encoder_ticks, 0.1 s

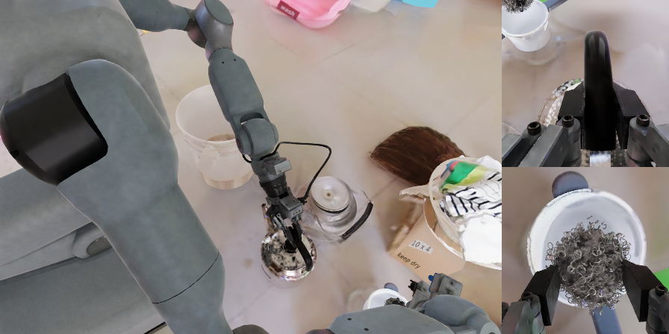R joints -50 38 19 58 -5 -35 -57, 429 -587 123, 21 5 -98, 44 -89 5, 49. L joints -1 -85 79 -91 -65 23 -5, 269 -321 247, -1 -74 -67, -100 1 0, 19. Camera 51 -459 913, 29 50 -82, 87 -50 0
1478,2477,2262,2707,1995,1648,1403,49,2041,1083,2950,1018,1313,2308,1987,19

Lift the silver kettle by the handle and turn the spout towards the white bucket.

1476,2477,2263,2706,1995,1645,1404,11,2041,1086,2950,1021,1313,2310,1982,0
